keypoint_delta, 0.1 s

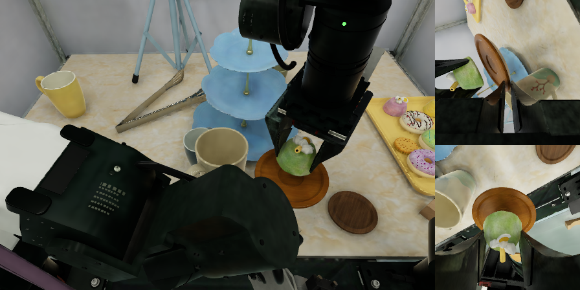R 106 282 242, 8 99 15, 80 2 -60, 45. L 60 321 200, 66 58 47, -49 81 -31, 8. Camera 477, -1 74 68, 100 2 0

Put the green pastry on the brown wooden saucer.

R497510497505500497498499502 L500500500504493503496506498
